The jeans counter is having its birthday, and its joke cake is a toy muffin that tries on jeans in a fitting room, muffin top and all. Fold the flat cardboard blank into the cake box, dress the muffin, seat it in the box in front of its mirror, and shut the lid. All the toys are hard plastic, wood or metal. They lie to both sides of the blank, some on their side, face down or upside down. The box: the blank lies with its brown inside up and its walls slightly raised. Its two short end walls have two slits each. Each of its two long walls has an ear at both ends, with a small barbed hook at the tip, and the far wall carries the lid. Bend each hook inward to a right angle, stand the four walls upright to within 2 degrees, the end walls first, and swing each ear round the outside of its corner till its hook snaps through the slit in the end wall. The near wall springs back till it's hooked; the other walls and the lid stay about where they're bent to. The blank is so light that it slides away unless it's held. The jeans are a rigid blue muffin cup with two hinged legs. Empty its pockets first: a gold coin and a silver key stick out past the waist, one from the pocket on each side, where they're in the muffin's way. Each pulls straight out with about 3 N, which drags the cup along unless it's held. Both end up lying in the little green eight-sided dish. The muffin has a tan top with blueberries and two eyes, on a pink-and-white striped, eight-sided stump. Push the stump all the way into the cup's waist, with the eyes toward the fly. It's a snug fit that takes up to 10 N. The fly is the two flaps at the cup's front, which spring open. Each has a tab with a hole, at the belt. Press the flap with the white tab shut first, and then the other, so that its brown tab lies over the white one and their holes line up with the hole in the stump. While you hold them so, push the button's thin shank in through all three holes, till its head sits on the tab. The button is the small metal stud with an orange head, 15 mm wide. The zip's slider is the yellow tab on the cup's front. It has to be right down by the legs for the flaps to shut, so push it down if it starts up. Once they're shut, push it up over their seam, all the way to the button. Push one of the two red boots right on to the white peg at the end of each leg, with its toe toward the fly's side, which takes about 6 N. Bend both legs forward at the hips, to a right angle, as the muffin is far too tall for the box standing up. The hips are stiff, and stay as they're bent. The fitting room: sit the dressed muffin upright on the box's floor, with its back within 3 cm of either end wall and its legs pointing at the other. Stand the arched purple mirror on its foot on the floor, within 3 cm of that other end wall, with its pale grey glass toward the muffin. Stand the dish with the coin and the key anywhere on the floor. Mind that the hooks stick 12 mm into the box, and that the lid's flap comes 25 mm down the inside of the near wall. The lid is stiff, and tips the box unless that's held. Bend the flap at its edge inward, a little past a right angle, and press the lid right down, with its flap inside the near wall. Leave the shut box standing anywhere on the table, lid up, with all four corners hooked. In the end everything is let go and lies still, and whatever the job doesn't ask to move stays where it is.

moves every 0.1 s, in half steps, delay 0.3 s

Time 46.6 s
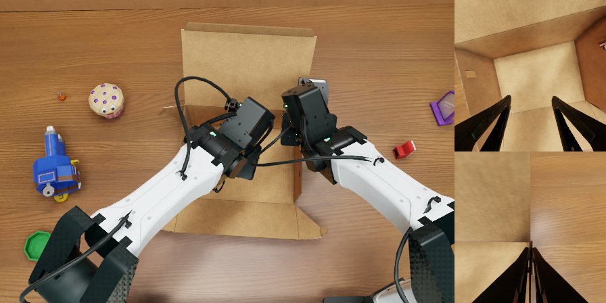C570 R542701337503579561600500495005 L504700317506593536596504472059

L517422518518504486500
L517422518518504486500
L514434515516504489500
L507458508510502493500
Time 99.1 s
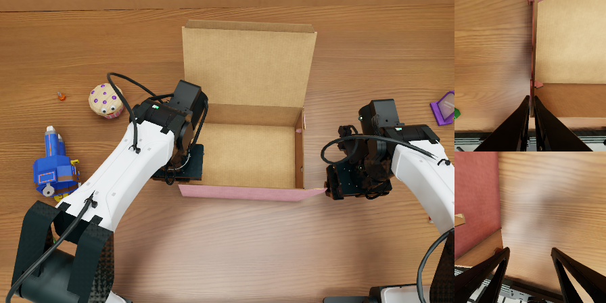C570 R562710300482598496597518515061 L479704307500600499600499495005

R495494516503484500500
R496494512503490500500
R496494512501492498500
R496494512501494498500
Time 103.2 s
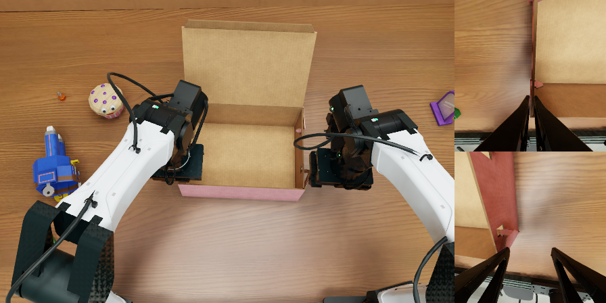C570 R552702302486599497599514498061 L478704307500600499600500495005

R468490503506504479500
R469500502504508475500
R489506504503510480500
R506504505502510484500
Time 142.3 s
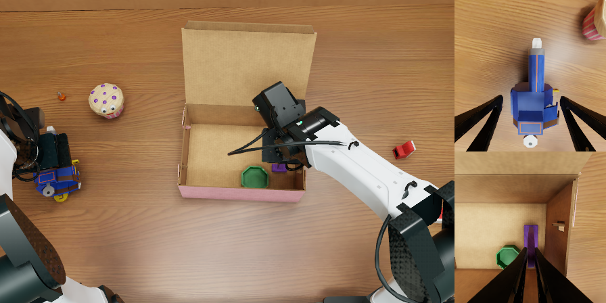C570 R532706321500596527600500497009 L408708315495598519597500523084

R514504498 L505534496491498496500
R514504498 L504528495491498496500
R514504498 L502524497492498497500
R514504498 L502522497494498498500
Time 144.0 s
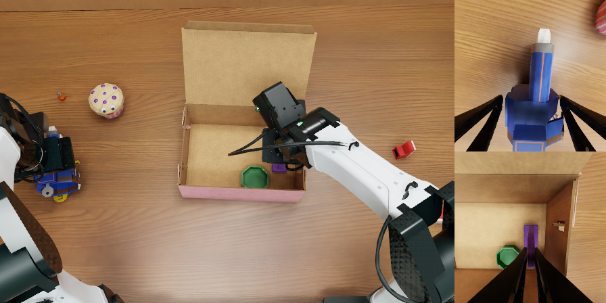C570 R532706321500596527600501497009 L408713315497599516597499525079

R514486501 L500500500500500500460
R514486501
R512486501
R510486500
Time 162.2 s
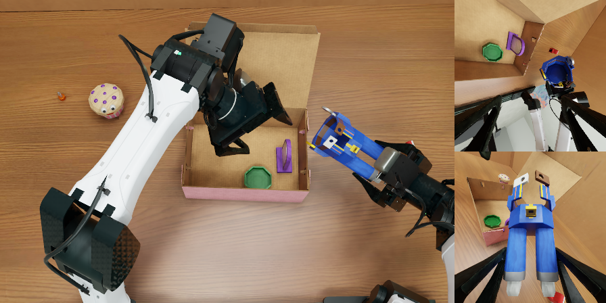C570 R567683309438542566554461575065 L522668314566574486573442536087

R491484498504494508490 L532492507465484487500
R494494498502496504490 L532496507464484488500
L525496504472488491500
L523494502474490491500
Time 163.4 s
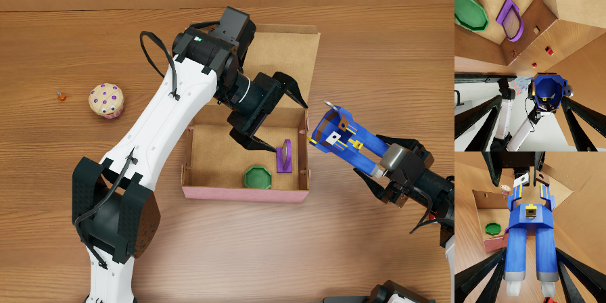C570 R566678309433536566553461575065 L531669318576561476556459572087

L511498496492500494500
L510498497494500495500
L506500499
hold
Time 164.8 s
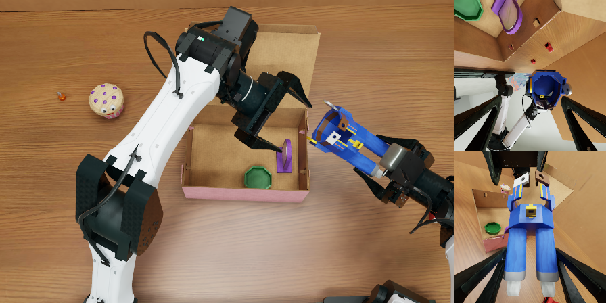C570 R566679310434536566553461575065 L533669318578557474554460574077

L506520482493498502488
L503514482492498504500
L504508485
L506508485
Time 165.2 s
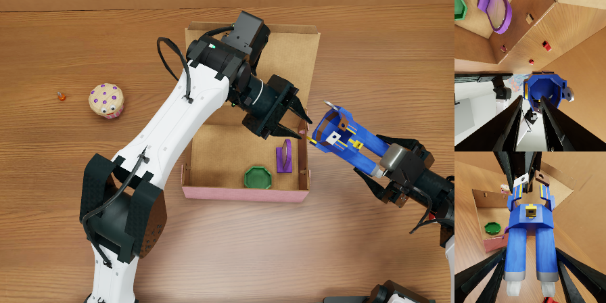C570 R566679310434536566553461575065 L538671318579556474554458573025

L508512483
L508514483
L504512485
L498510486
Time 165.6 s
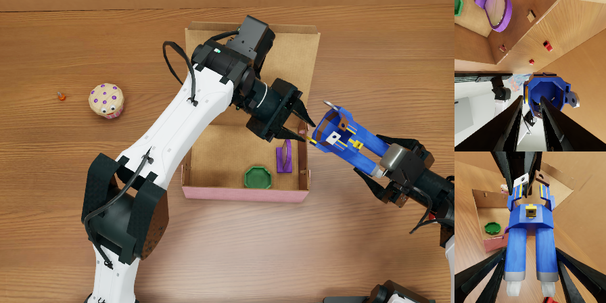C570 R566679310434536566553461575065 L539672317579555474554458573025

L493508490
L493508490
L493506490
L492506491
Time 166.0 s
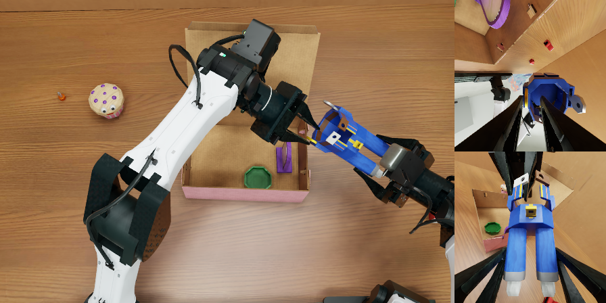C570 R566679310434536566553461575065 L541673316579555473554459574025

L493500492
L494494495
L495492496
L497490498
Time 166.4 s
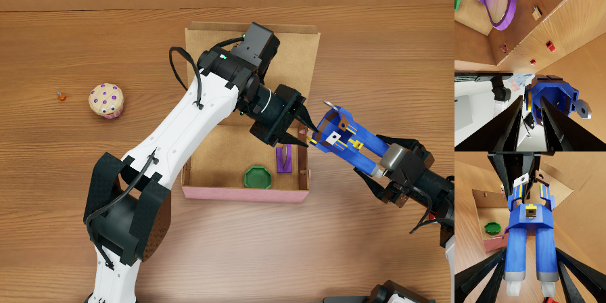C570 R566679310434536566553461575065 L541675315578556472554461575025

L498494499
hold
hold
hold
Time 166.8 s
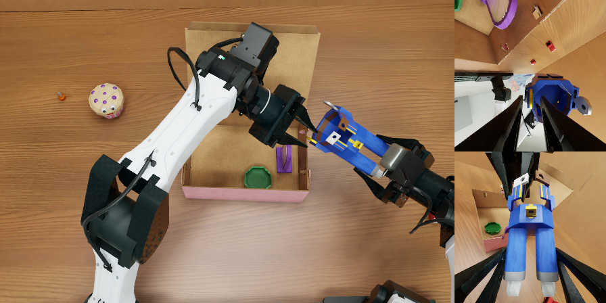C570 R566679310434536566553461575065 L540674315578556473554460574025

L500502500500500500475
L500502500500500500475
L500502500500500500494
hold
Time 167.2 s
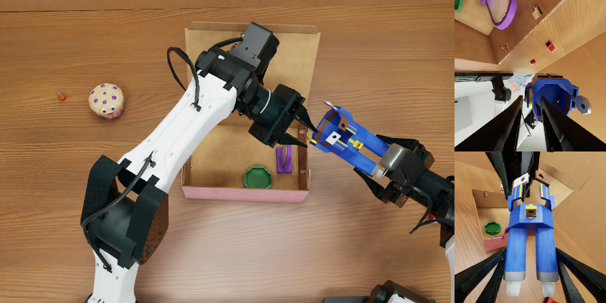C570 R566679310434536566553461575065 L540674315578556473554460574015

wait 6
L485494506
L473488512
L464482518
L454476528
R506504502 L453488530513504500498
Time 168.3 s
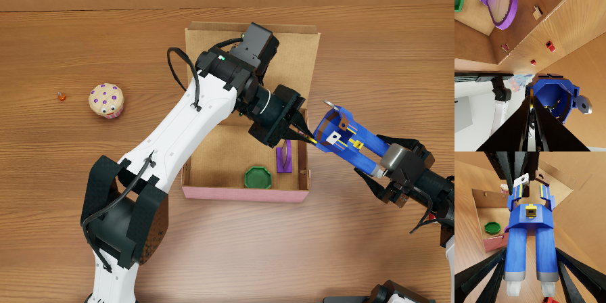C570 R566679310434536566553461575065 L540674315578556473554460574003

R509506502 L460502527520508503498
R504504501 L472520517533516509498
L477528510542520514498
L475534506545524516498
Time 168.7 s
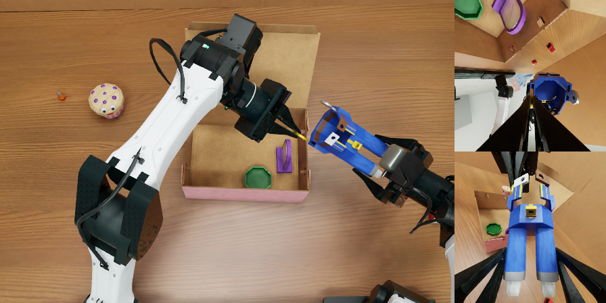C570 R566678309433536565552461575065 L533672316577558473555462575003

L474538498544526521498
L477536498547530520498
L478536496547532520498
L478536496546532522498
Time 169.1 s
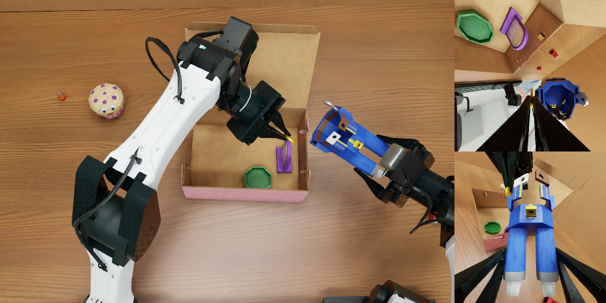C570 R566679310434536566553461575065 L529676317571567476563455563003

L476536499545532523498
L476536499543534522498
L476536499542534524498
L480524503532526517498
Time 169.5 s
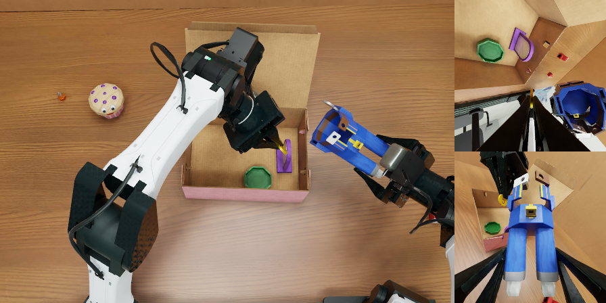C570 R566679310434536566553461575065 L527682314560577481576452544003

L483522502530524517498
L482520504528524516498
L483520502525524516498
L486512505519518512498
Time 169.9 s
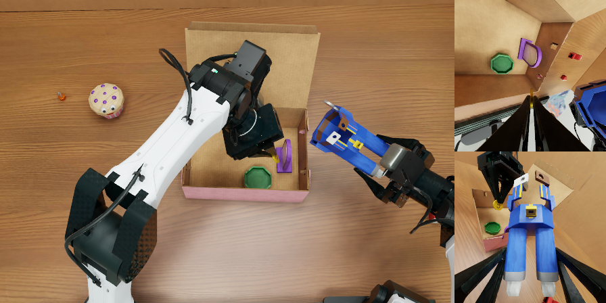C570 R566679310434536566553461575065 L524687313550585486585454524003

L488512506520516510498
L489512504520518510498
L487512500520520513498
L489512502520520513498
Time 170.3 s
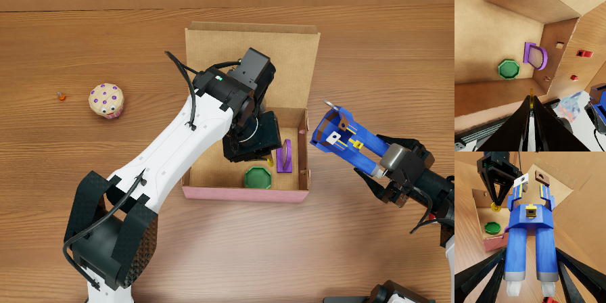C570 R566679310434536566553461575065 L522690312544589490590457512003

L489510504517516510498
L491504506512512507498
L492500507509508504498
L495498506508506503498
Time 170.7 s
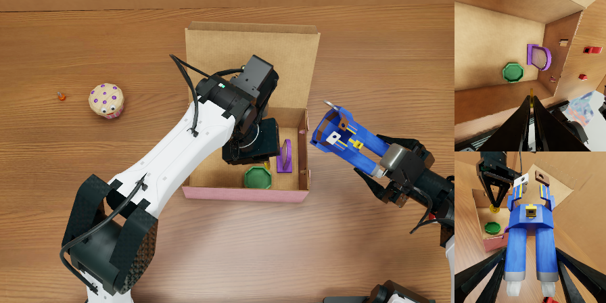C570 R566679310434536566553461575065 L521693311539592493592461502003

L497498508506504502498
L498498506506504502498
L498498506
L499498504
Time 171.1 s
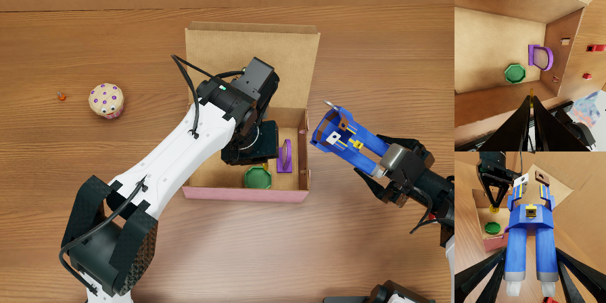C570 R566679310434536566553461575065 L521693311537593494593462499003

hold
hold
hold
hold
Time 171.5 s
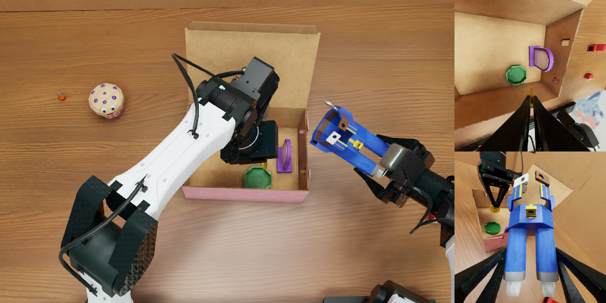C570 R566679310434536566553461575065 L520693312537593495593463497003

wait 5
L503528500
L502558497
L494560488495500504498
L489572482491500506498
L494576488494500505498
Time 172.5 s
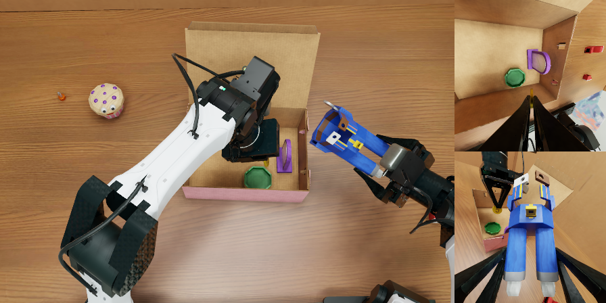C570 R566678310434536566553461575065 L522694314538592498592462495003

L492578484491500506498
L490578483490500507498
L492576484490500507498
L490578483488500509498
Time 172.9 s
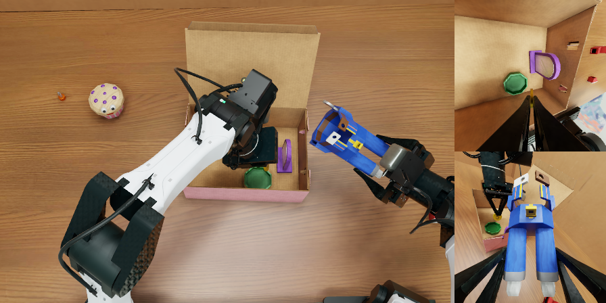C570 R566679309434536566553461575065 L522702313540592500592461494003

L492574481486500509498
L490562483487498508498
L492558484488498509498
L492554484490498507498
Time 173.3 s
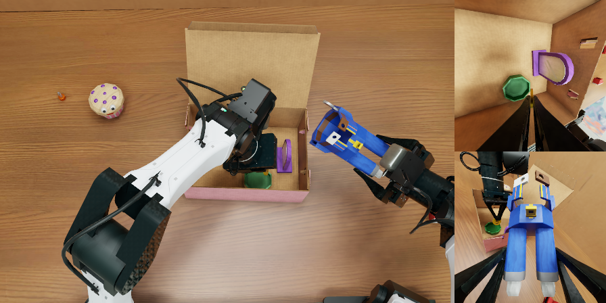C570 R566679309434536566553461575065 L522708313540592500592460494003

L494558485488498509498
L492560484487498508498
L492560484487498508498
L490554483487498508498
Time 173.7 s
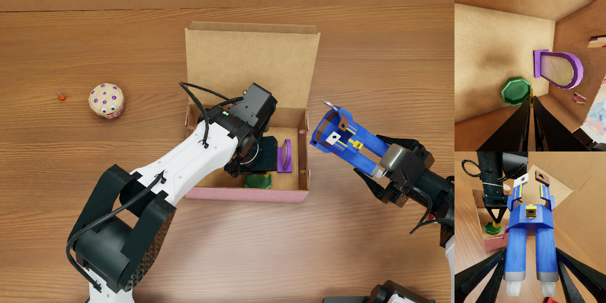C570 R566679309434536566553461575065 L523710313540592500591460493003

L489548482488498509498
L489544484488496509498
L489544484488496509498
L489542484488496509498
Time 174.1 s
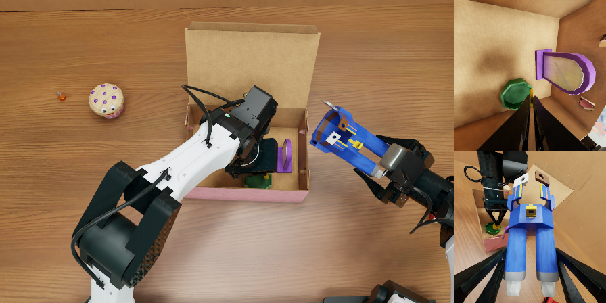C570 R566679309434536566553461575065 L523713313540592500592460493003

L489542484487496508498
L490534487491498506498
L493518492495498504498
L497506498
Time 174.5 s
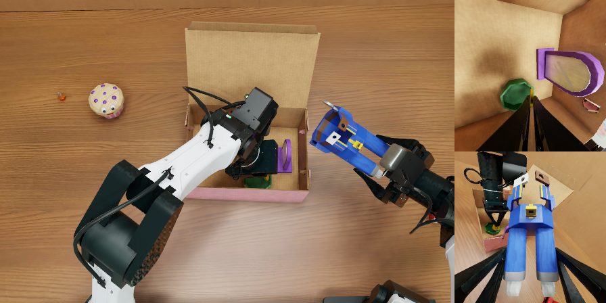C570 R566679309434536566553461575065 L523715312539592498592461494003

hold
hold
L500502500500500500514
L500502500500500500513
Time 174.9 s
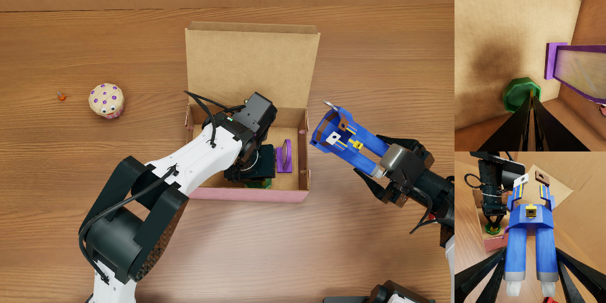C570 R566679309434536566553461575065 L522718311537593496593463496003

L500500500500500500509
hold
hold
hold
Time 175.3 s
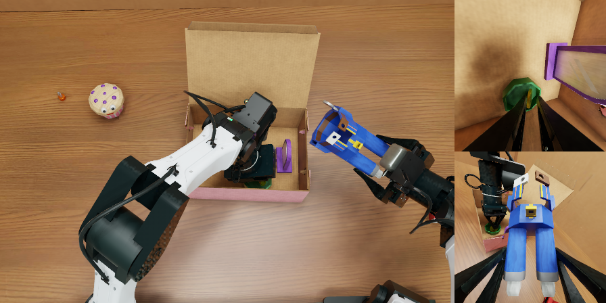C570 R566679309434536566553461575065 L522718311537593496593463496015

L493482500
L487464500
L489434502
L498402509505502496500
L509388524513502490500
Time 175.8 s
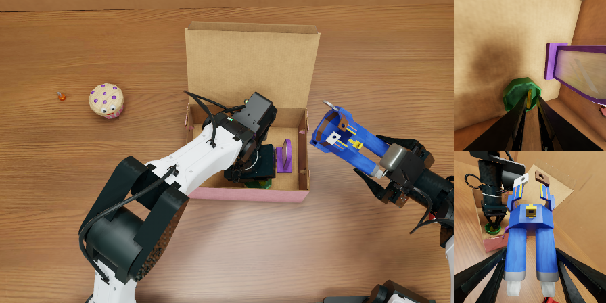C570 R566679309434536566553461575065 L521718310536593495593464496015

R498504513505498494490 L513376532518500486500
R494508525510496487490 L508374526516500489500
R492514527506496485490 L504384521512500491500
R492524524504496481490 L497394518514486485500
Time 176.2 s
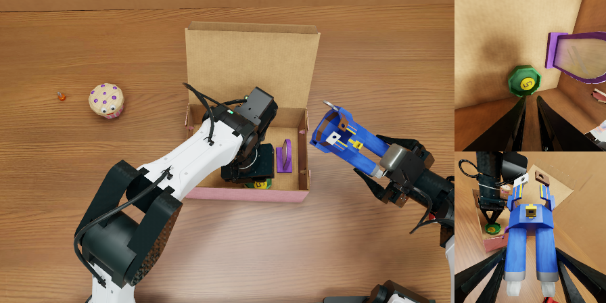C570 R566678310434536566553460575065 L520711308533594490594467498015

R496526525509494472490 L487404510513472480500
R499524529516494465490 L474410498507458478500
R500522530520492460490 L470420490502452477500
R503516522515496469490 L472428487498450473500
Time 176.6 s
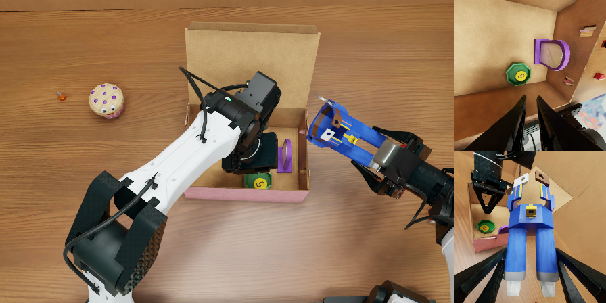C570 R565678313434535566547450573065 L520699309535593493594465499015

R505514516508498479490 L475432486496448472500
R508510513502502487490 L483434492493448470500
R506510509500502490490 L490436497491450468500
R506506509499502492490 L499438504489452467500
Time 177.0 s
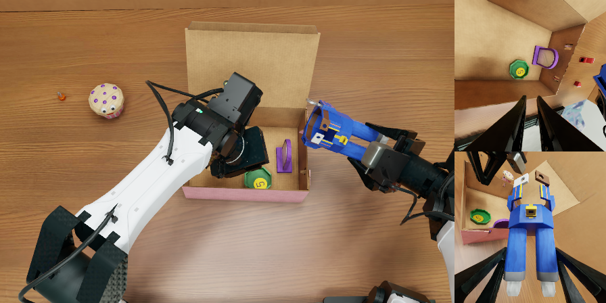C570 R564680316436539566535438570065 L515690308543590505588457519015

R504506508500502493490 L504442508489454464500
R504504508 L517442518486454462500
R502500507 L525444524484456461500
R501498506 L535446531483458460500
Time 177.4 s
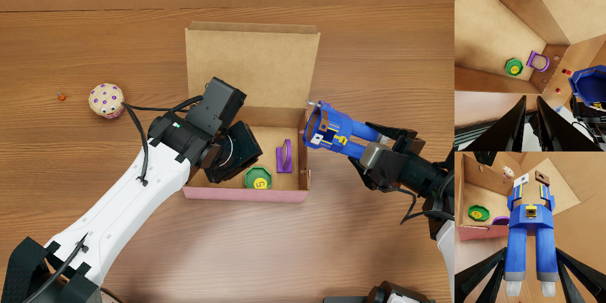C570 R564681317437540567533436569065 L514684309552584516574447540015

R502494504 L537448535481460458500
R502494504 L545450541480468463500
R500494503 L551454545481476468500
R500494503 L548454543486484475500
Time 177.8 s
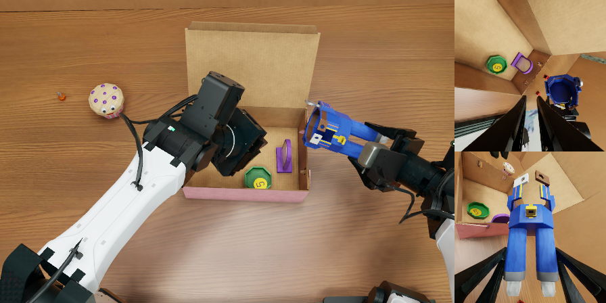C570 R564682317439542567532436570065 L519678315561575525553437557015

R500494503 L544446538493492480500
R500494503 L541444533498498486500
R500494503 L539448529501502488500
R500496500 L534456521502504491500
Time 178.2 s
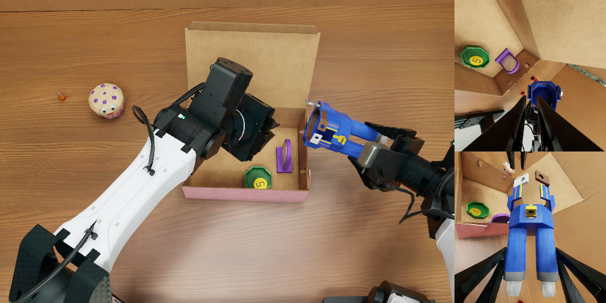C570 R564682317439542567532436569065 L525675322565570528537438569015

L528460516500504493500
L524462511502506494500
L523462510502506494500
L521464508502506494500
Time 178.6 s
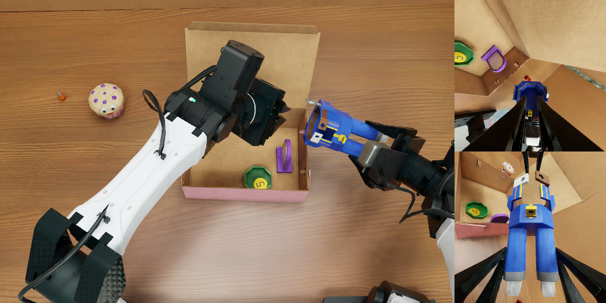C570 R565681318439541567532435569065 L529672327567569529534437570015

L523464510503506492500
L521466508503506492500
L519468504502506494500
L516470499502506494500
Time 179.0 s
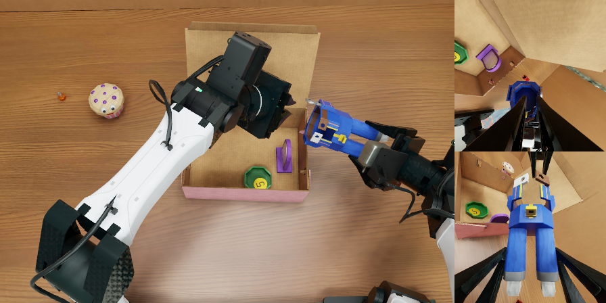C570 R565681318439541567532435569065 L532670330567569529534438571015

L512470497502506494500
L510470497502504494500
L510470497503504492500
L510472497502504494500
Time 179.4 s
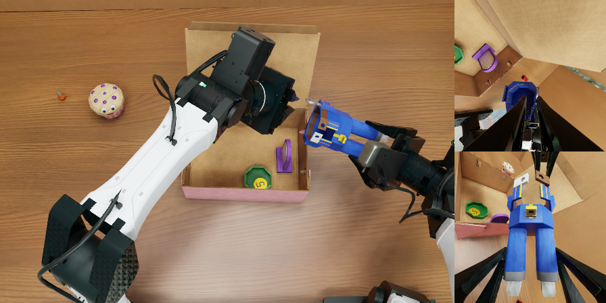C570 R565681318439541567532435569065 L533670331567569528534438570015

L508476496502504494500
L507482498
L502492497
L501494498
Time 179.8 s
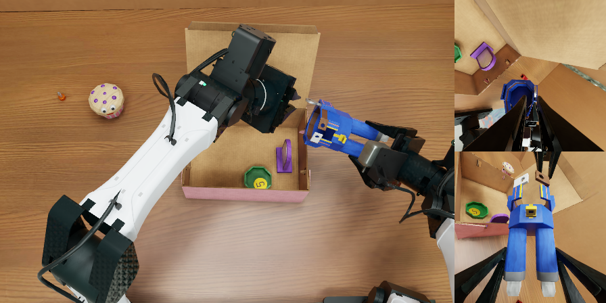C570 R565681318439541567532435569065 L534668331568568528534437570015

L500494500
L500496500
L500496500
hold
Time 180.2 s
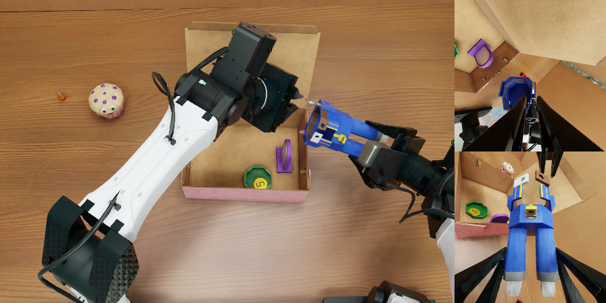C570 R564681318439541567532435569065 L534667331569567527534437570015

L500496500
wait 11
L511506506501502498509
L521512508501504496509
L527520510501504496505
L527530510496504495500
L520538507493504500500
L516542505492504501500
L516540505492502501500
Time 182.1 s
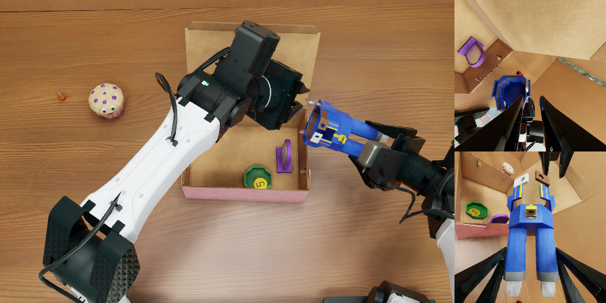C570 R564681318438541567532435569065 L537665332572563529532433566023

L519536504493502502500
L519538504493502502500
L520538507494502501500
L514536508
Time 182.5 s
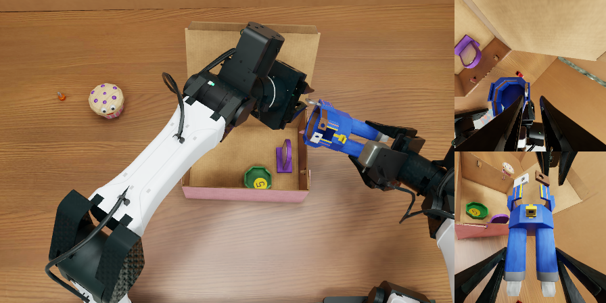C570 R564681318438541567532435569065 L539667332573563528532433567023

L508534506493500502500
L506532505493500502500
L505532504495500504500
L505532504495500504500
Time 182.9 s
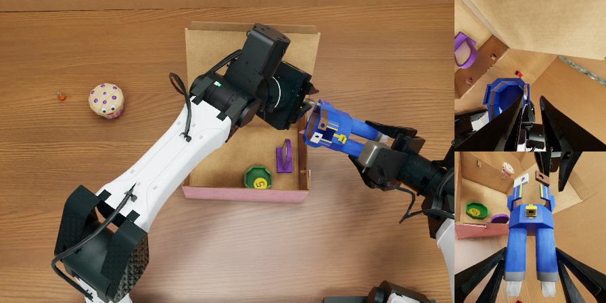C570 R564681318438541567532435569065 L541668333573562528532433567023

L504532505495500504500
L502528504495500504500
L500518503
L500506500
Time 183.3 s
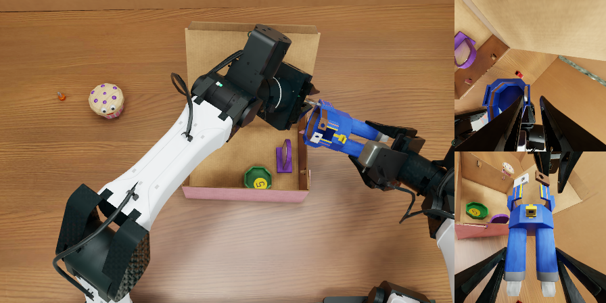C570 R564681318438541567532435569065 L542669333573563527532433567023

hold
hold
L500500500500500500476
L500500500500500500476
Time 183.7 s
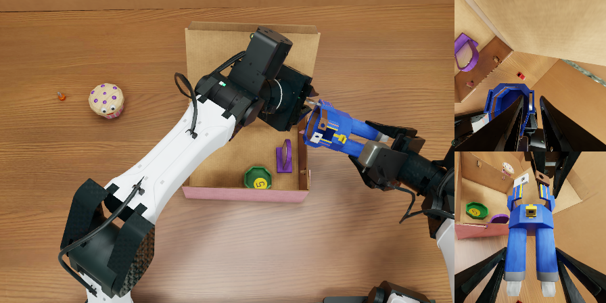C570 R564681318438541567532435569065 L542672333572564526533435568023

L500500500500500500494
hold
hold
hold
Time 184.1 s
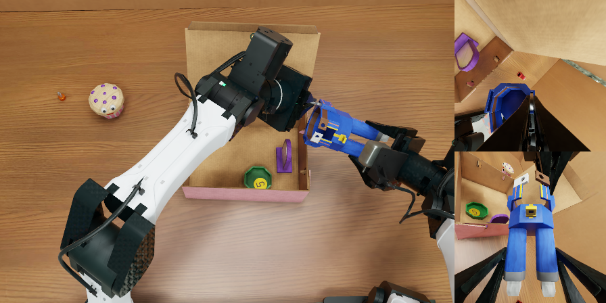C570 R564681318439541567532435569066 L542672333572564526533435568003

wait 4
L484496505
L467494511
L456492512
L442490514
R503502502 L434498508505506506498
R503504502 L427504501510512513498
R505502504 L433516483518524519498
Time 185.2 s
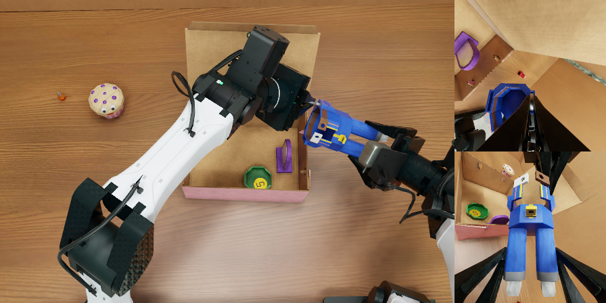C570 R564681317438540567532435569066 L541672333574563524533435569003

R505502504 L453522460523536520498
R503502502 L465522447527546518498
L465522444528550516498
L463522445528550516498
